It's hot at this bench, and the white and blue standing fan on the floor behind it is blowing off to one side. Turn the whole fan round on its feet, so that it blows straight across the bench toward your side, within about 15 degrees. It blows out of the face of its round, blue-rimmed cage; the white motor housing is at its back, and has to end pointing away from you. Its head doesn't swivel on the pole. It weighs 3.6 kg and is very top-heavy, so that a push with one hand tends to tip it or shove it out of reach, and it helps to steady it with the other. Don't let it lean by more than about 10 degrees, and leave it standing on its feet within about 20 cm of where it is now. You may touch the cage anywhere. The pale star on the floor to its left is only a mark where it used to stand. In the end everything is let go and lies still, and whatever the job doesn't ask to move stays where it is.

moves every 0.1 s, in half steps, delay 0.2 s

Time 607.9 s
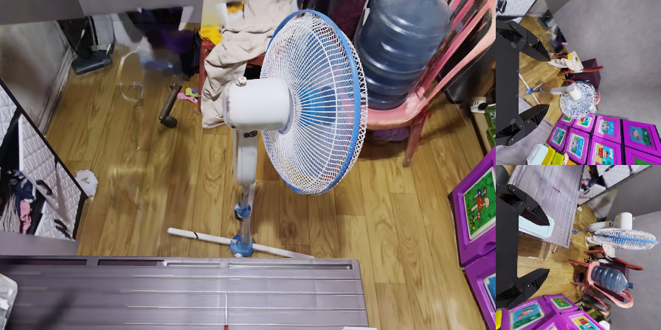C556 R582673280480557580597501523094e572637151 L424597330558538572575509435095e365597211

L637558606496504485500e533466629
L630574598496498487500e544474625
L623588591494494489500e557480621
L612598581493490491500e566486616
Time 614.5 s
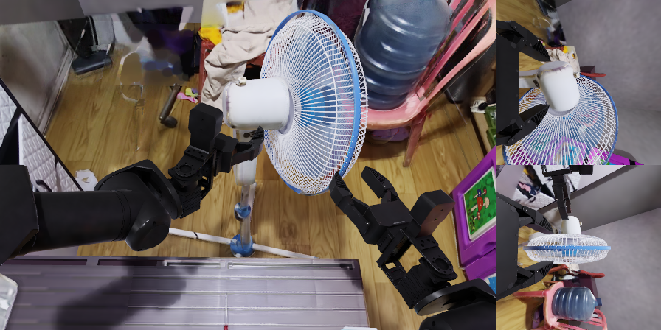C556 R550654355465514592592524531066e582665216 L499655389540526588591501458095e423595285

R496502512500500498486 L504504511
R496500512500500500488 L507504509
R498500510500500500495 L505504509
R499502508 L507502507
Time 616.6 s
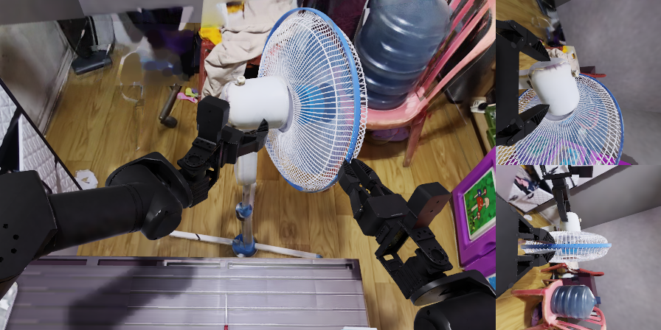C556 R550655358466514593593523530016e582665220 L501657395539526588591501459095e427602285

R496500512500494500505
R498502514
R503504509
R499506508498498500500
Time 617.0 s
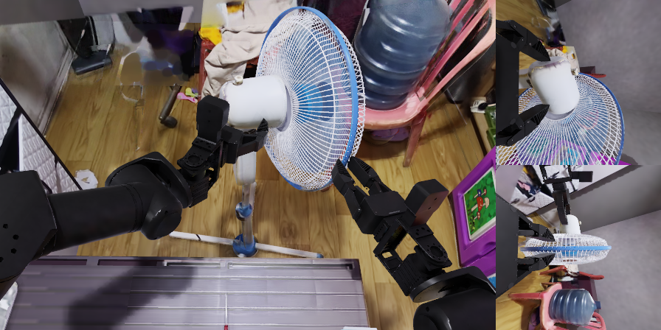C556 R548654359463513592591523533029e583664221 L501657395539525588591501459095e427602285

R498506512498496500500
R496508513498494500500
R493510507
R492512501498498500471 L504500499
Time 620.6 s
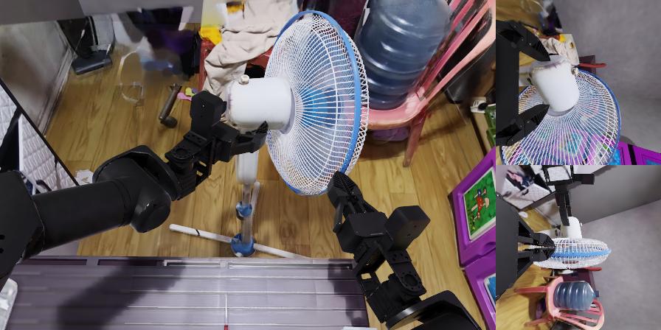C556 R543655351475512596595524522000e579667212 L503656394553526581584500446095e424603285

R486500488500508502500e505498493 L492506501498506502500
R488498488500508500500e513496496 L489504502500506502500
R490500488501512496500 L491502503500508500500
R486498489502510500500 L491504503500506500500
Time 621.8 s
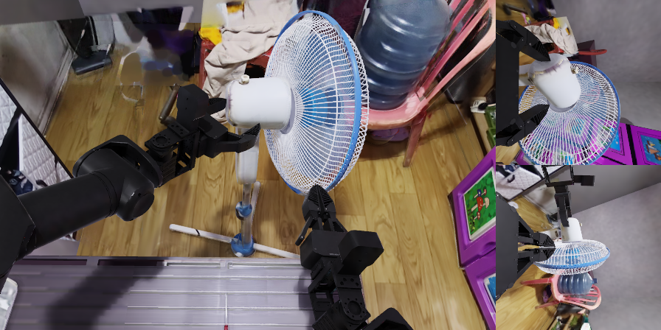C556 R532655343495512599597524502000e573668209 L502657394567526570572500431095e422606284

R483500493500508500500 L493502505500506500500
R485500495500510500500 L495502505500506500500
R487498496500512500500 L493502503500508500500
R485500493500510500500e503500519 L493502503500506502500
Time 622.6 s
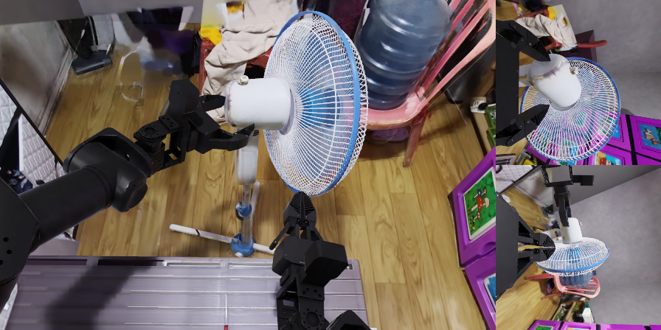C556 R525655340508512599596524490000e570669213 L501657394574526561564500423095e424608284

R492500499500506500500e507498521 L495502503500504500500
R496500499500508500500e512496526 L495502503
R496498501502506498500 L495502505498502500500
R494500499502506498500 L495500503498502500500
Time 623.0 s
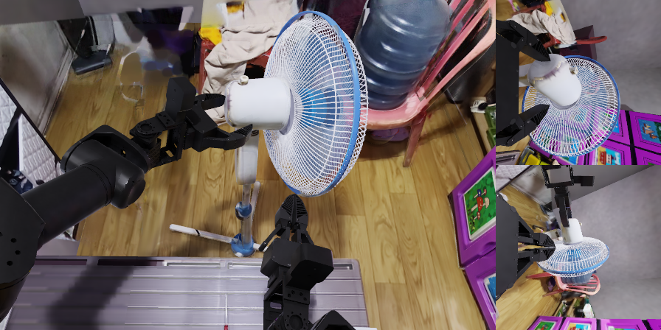C556 R522655339512513598596525485000e568669215 L501657394577526558560501420095e426609284

R496500499500506500500 L495500503500502500500
R496500499e508496524 L495500503
R502500502500504500500e518494527 L495500503500502500500
R502498502501506496500 L495500503
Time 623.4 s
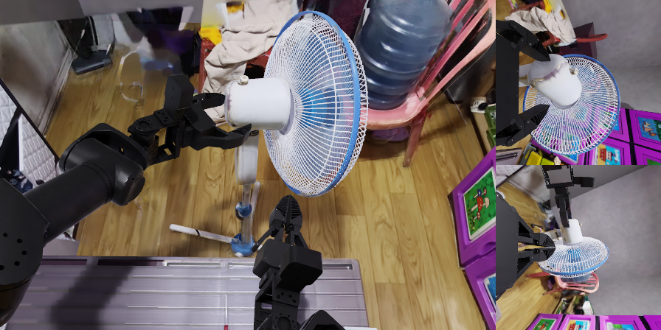C556 R520655338514513598595525483000e568669218 L501657394578526556559500419095e427610284

R498500502500506498500 L495500503500504500500
R496500501
R498500500500506500500e505496521 L496502501
R498498500500508500500e506494525 L498500502500504500500
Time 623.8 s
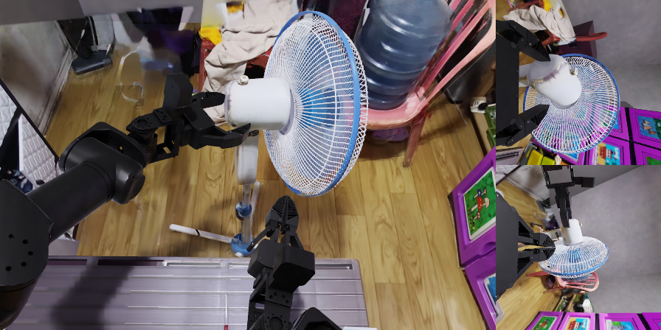C556 R518655338516512598595524481000e569669221 L500657395579526555557500418095e428611284

R498496502 Le511518498
R498500502502504498500 L496500501500504500500
R500500502
Re502498514
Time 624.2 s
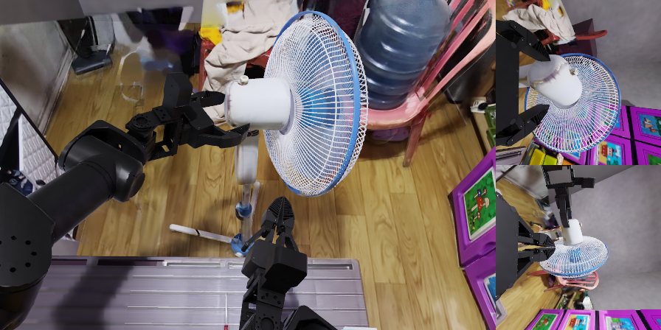C556 R517655337519512597595524478000e569668224 L500657395580526553555500417095e429613284

R506498503e506496513
R508498503
R508500501
R508500501
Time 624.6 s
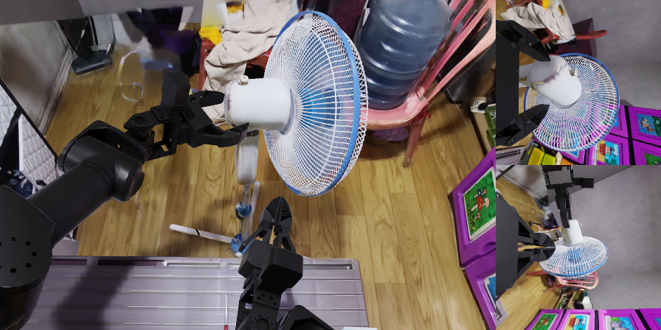C556 R516655337520512597595524478000e569668225 L500657395581526553555500416095e429613284

R508500501
R506500503
hold
hold
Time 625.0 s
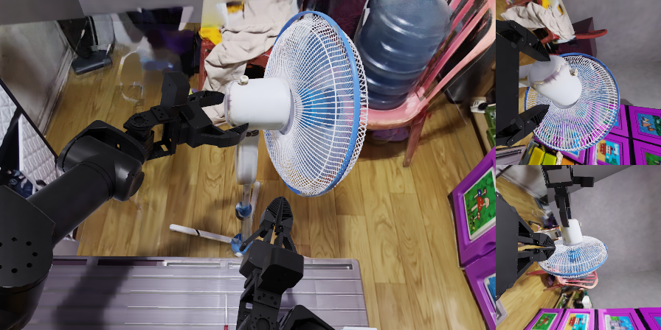C556 R516655337520512597594524477000e569668225 L500657395581526553555500416095e430614284

hold
R512500502500496500500
R522500504500488498500 L498500500
R530498505502486498500
R530498505502486498500 L496500499
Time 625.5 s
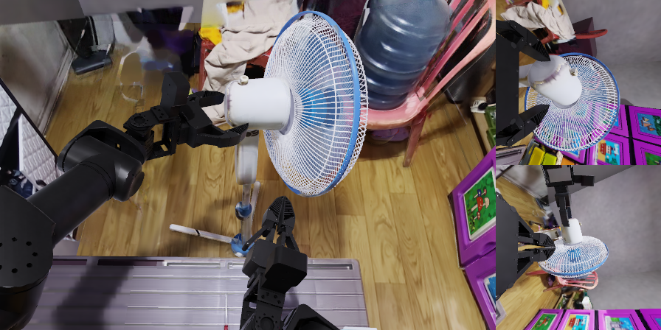C556 R518655338518512598595523480000e572667225 L500657395581526553555500416095e430614284

R528500503503484496500 L496500501
R530500503503484496500 L496498499
R530502505502486498500
R527500507502486498500
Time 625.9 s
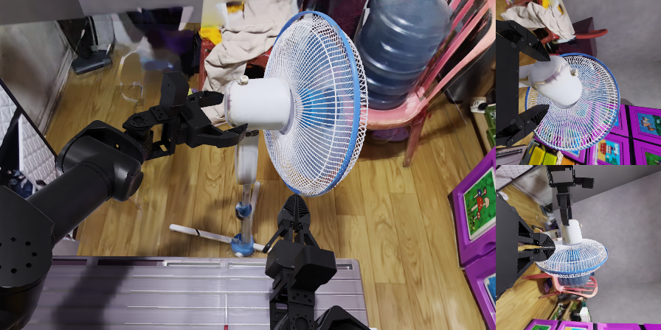C556 R524655339507510599597522491000e583664223 L499657394581526552554500416095e429614284

R528502505503486496500 L496496501
R530500505503486496500 L496498499
R528502505500484498500 L498498498
R527502507503484496500 L501500496
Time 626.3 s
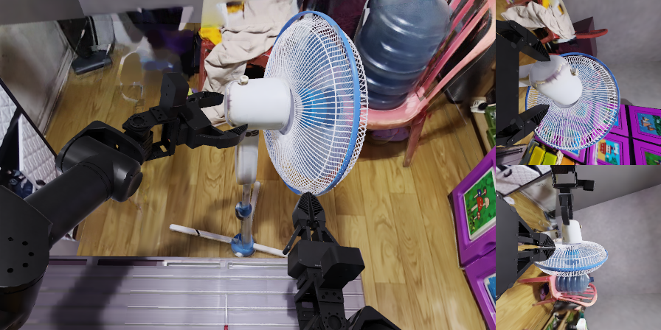C556 R529656340497508600598520502000e593659221 L499657394581526552554500416095e429613284

R527502507503486496500 L499498496
R529508509501486496500 L499498496
R529506509503486496500 L499498496
R531506509503486496500e524478488 L501500494
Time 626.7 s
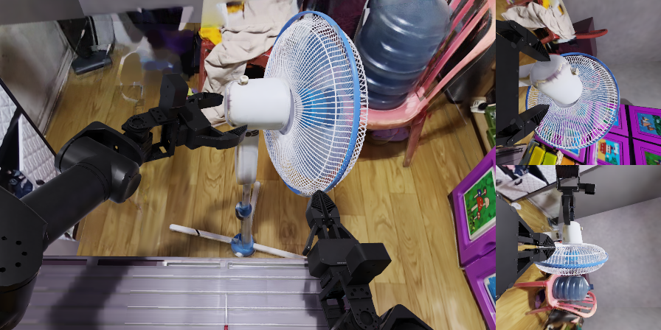C556 R534656342485507599597518513000e602653219 L499657393581526553555500416095e427613284

R529508509500486498500 L499500494
R531506511500486498500 L501500492
R529506511501486496500 L499498494
R529508511503486496500 L501498494
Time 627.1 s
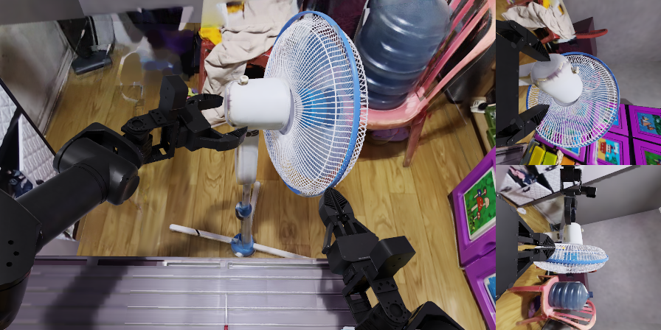C556 R540657344474506596596516525000e607648217 L499657392581526553555500416095e425612284

R528508513503486496500 L499498494
R528510515501486496500 L501500492
R528506517501486496500 L499500494e487506496
R528504517503486496500 L499500492
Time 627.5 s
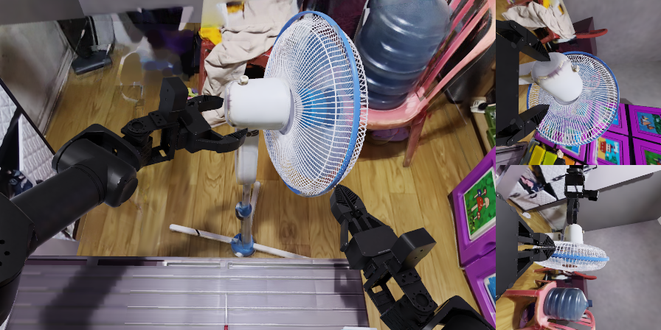C556 R545658346464505593593514535000e612644217 L499657391581526553555500416095e423611283

R528504517503486496500 L499498494
R518504511500492498500 L501500494
R518502513500492498500 L501498496
R516504515502488498500 L499498496
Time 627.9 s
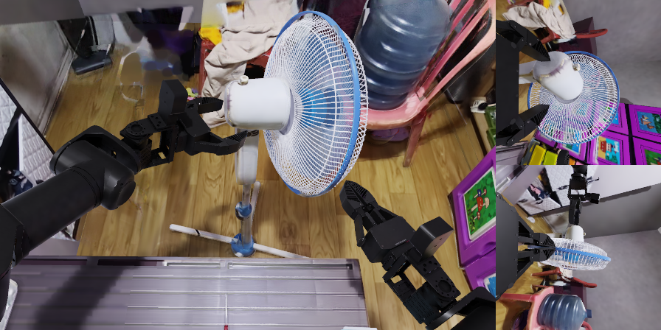C556 R549659349455505589589511545000e614641219 L499657390581526552554500416095e421611283

R525506520503488496500e496504512 L501500494
R523506520502486498500 L501500494
R525504520502486498500 L501498494
R522504524502486498500 L499498494
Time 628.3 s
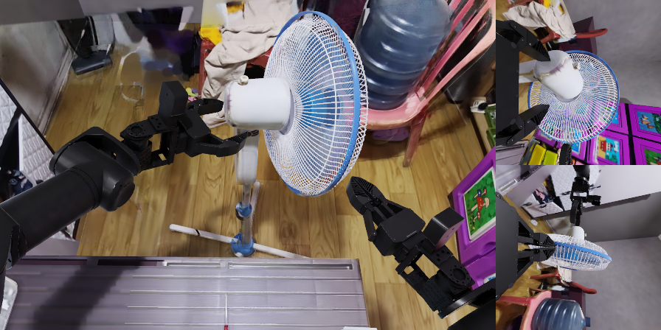C556 R553660351447505584584509553000e614640221 L500657389581526552554500416095e420611282

R518504525502486498500 L499498494
R516506525500486498500 L499500494
R516506525501486496500 L501500496
R516506527503486496500 L501500496
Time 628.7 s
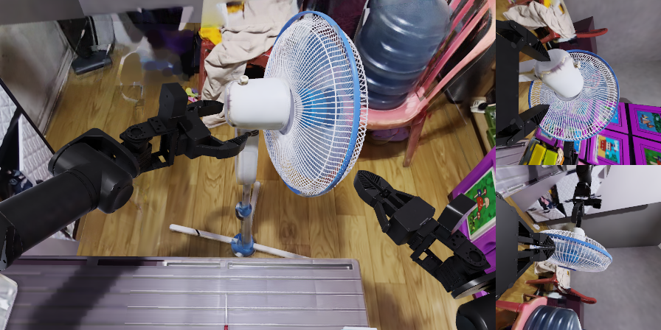C556 R557660356438504578578507562000e612641226 L500657388581526553554500416095e418610282

R512506528502486498500 L499498496
R509506530502486498500
R507504530503486496500
R509504530501486496500 L500500498
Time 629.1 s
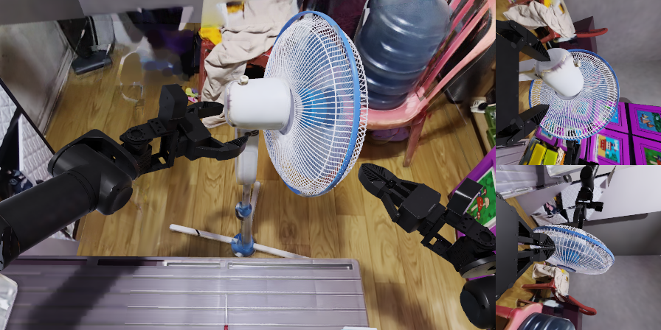C556 R559661361429504571571505570000e609642234 L500657387581526552554500416095e417610282

R507502530500486498500
R503502531502488498500
R497502532502490498500
R495502532500490498500 L502500500
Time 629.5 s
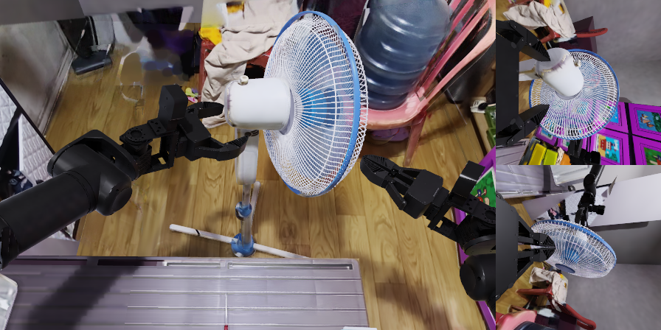C556 R561662366422505563563502578000e603642244 L500657387581526552554500416095e417610282

R495500532500488498500
R495500532502490498500
R487498518 L504502501
R477496502 L506502501
